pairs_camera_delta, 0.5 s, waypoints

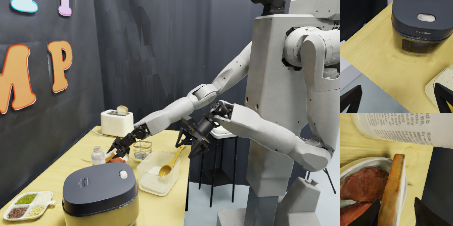R -319 226 1214, -77 62 17, -64 -71 -30, 41. L 55 144 864, -68 73 -12, -48 -31 82, 89. Base. Head 0 56. Camera 725, 0 -94 -34

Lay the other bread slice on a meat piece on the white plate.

R: position x=+60 y=-38 z=+18 rotation rx=-3.6 ry=+5.6 rz=-2.4 grip=+1 | L: position x=+0 y=+0 z=+1 rotation rx=+0.0 ry=+0.1 rz=+0.6 | base forward=+0 left=+0 turn_left=-0.1
